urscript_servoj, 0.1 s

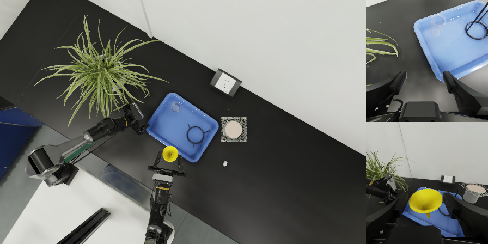R joints 22 85 -32 1 -37 1, 376 -142 213, 92 36 -15, 36 -93 0, 68. L joints -24 117 -79 -5 26 7, 455 85 76, 50 -24 -83, -46 -89 -1, 81. Camera 441 -170 1126, 10 6 -99, 52 -85 0
servoj([0.3828, 1.4893, -0.5578, 0.0173, -0.6502, 0.0206]) # right
rq_move(75) # right
servoj([-0.4187, 2.0339, -1.3754, -0.0945, 0.4473, 0.1269]) # left
rq_move(41) # left

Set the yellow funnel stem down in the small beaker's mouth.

servoj([0.3711, 1.5116, -0.5621, -0.0201, -0.7245, 0.0373]) # right
rq_move(88) # right
servoj([-0.4565, 2.1973, -1.7116, -0.1308, 0.4845, 0.1503]) # left
rq_move(54) # left
